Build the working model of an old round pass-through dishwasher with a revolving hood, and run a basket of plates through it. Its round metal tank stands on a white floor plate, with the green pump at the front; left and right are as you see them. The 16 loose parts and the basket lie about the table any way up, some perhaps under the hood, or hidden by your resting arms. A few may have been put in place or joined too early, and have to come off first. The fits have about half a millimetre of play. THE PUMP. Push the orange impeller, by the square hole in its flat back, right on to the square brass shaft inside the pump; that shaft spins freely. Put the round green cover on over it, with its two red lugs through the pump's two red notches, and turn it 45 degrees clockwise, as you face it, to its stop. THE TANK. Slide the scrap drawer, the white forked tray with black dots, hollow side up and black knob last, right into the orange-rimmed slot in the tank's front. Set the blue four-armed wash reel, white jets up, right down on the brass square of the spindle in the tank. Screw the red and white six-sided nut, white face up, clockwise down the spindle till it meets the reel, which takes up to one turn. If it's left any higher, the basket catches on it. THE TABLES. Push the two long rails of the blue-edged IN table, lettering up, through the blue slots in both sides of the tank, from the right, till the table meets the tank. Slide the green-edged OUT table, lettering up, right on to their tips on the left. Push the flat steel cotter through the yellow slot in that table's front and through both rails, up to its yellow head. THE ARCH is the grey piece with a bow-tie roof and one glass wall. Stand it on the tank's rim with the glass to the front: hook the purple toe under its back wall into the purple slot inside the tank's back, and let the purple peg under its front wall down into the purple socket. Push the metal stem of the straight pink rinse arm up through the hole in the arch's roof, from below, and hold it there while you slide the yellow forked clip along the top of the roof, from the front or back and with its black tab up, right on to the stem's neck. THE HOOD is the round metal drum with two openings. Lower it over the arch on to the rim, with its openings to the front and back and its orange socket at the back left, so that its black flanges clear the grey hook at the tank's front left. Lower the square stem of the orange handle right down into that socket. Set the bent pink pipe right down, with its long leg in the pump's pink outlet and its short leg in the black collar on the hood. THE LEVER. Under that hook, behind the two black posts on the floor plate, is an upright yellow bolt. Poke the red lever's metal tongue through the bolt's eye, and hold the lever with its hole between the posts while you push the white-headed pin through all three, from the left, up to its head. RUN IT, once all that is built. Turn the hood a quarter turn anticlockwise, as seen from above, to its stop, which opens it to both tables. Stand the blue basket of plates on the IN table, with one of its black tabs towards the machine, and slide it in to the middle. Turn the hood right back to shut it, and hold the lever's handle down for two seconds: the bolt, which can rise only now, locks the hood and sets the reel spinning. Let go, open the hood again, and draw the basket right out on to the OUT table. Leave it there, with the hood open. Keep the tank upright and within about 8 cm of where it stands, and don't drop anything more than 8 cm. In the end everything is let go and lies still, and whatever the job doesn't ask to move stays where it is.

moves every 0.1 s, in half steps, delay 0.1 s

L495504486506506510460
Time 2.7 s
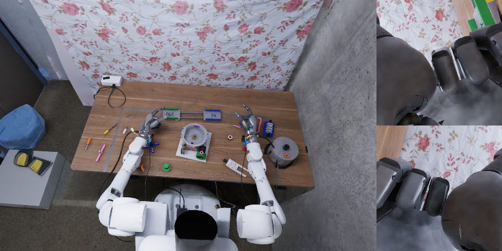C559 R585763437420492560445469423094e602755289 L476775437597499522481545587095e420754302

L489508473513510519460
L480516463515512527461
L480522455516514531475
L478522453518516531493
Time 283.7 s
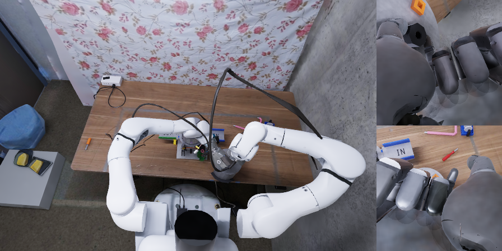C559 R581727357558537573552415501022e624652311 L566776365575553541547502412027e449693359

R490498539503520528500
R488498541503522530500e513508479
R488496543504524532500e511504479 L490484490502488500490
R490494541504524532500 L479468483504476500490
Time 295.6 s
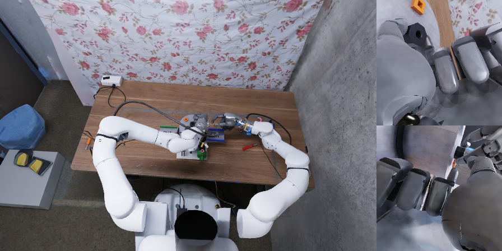C559 R546756410411510455535450420023e619706327 L514759411439549562571499570027e431684356

L498506500
L498504498
L498504498
L498504498
L498504498
L498504498
L498504498
L498504498
L498504498
L498504498
L498504498
L498504498
hold
L498504500498502500522
L498504500498502500522
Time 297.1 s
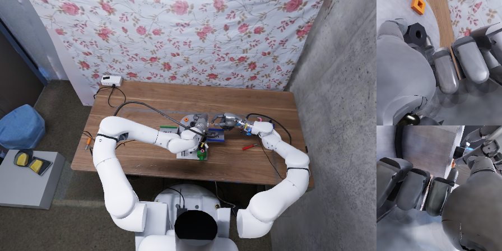C559 R546756410411510455535450420023e619706327 L514760411439549563571498570027e431684356

L498502498500500500516
hold
hold
hold
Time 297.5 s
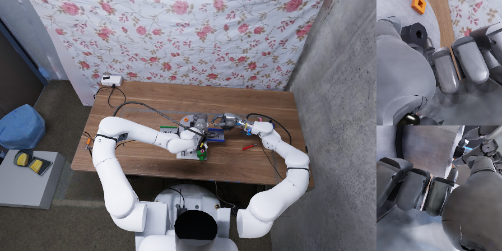C559 R546756410411510455535450420023e619706327 L514760411440549563572498570043e430684356

hold
L515486485
L531474471
L537466472497496486485
L529460485495490472485
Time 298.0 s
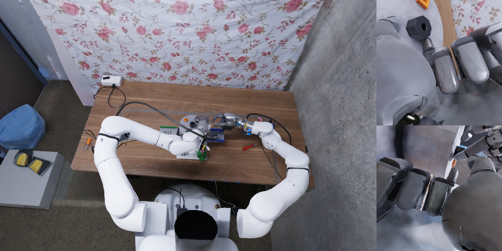C559 R546756410411510455535450420023e619706327 L516759407439551561571499571040e432684356

L514470495490484466495
L508478502490484464500
L504480506490484462500
L504480504490484462500
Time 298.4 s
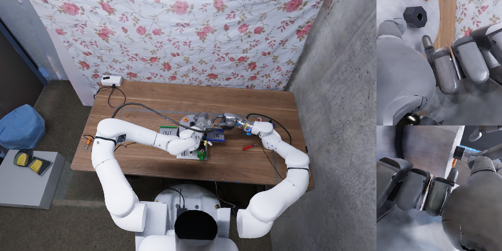C559 R546756410411510455535450420023e619706327 L519755405447568551561490578030e427687355

L502480504490484462500
L504480504490484464500
L500480506490484464500
L502478506492484462500
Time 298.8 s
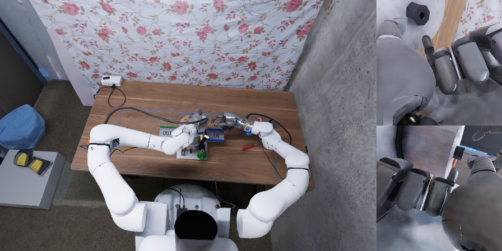C559 R546756410411510455535450420023e619706327 L519753405459582540550484585030e421693351

L494480506492482464500
L490484504490482464500
L480486509492480464500
L473486511492478466500
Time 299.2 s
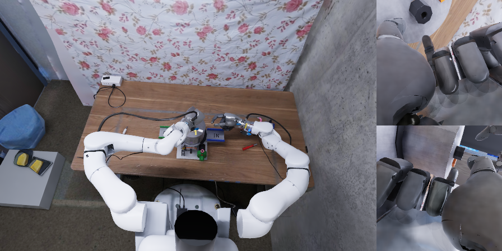C559 R546756410411510455535450420023e619706327 L518751405479594528532480592030e414700345

L453494512495476470500
L435498515499476474500
L445502513499482484500
L445502513501484488500
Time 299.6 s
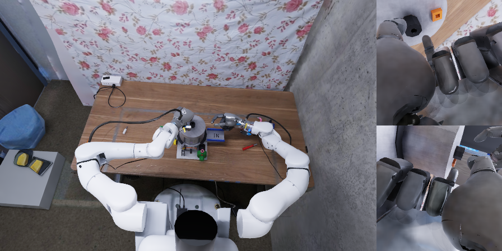C559 R546756410411510455535450420023e619706327 L510752406493597522515479597030e406706338

L437500515503482488500
L423506516501478488500
L451500512502486492500
L451498512502486492500e478512461
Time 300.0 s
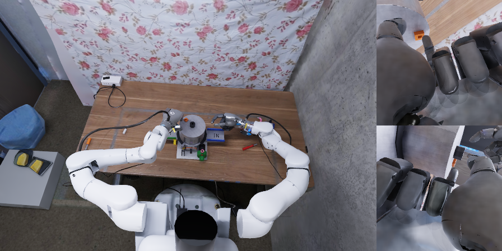C559 R546756410411510455535450420023e619706327 L496755408499598520501480598030e398709328

L439500515501482488500e474512451
L425506518501480488500
L449500514504486492500
L449498514504486492500
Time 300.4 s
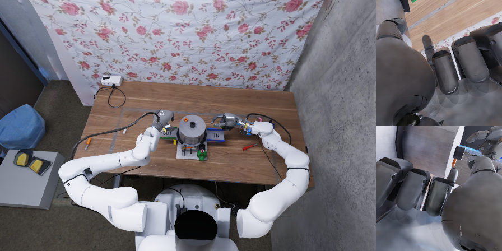C559 R546756410411510455535450420023e619706327 L486757409504598519489481598030e394710320

L437500515502484490500
L421502518502480490500
L445496517504486494500
L445498517504486494500
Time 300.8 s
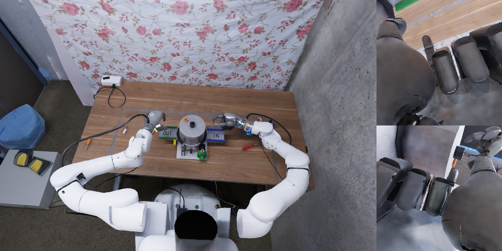C559 R546756410411510455535450420023e619706327 L474759410509598519477483596030e389708312

L437500517504482490500
L419504522504478490500e486488461
L445496517504486494500e491496472
L445498515502486494500
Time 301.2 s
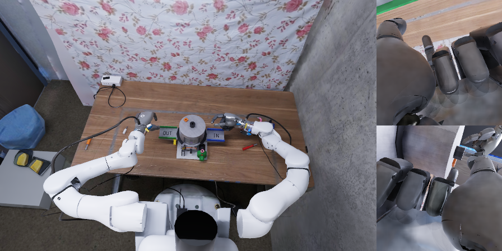C559 R546756410411510455535450420023e619706327 L463761412514597521465485592030e387705306

L435500517502484490500
L419502522504480492500
L443498517504486496500
L445500515502486494500
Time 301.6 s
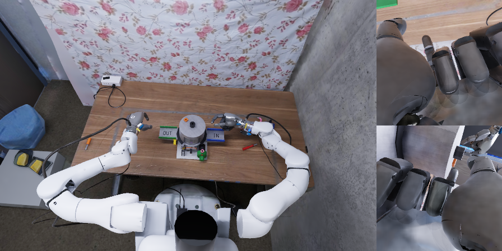C559 R546756410411510455535450420023e619706327 L451764414518596522454489588030e385701301

L435500517502482490500
L419502520504480490500
L445500515504486494500
L444504511502486496500
